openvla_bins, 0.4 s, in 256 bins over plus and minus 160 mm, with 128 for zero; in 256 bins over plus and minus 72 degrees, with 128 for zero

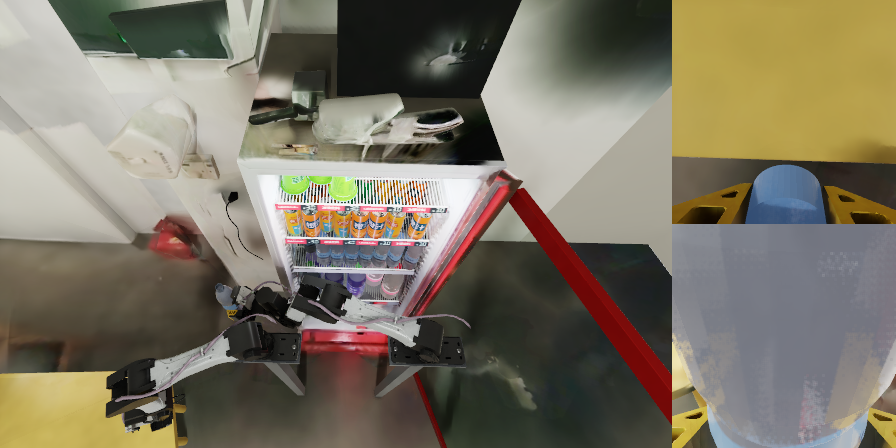R -358 276 1112, -95 -2 30, 18 -82 54, 54. L -622 683 1132, -40 61 69, -37 -79 49, 28. Camera 1419, 0 -55 -84

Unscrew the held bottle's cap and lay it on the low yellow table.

128 128 128 128 128 128 36 128 128 128 128 128 128 0
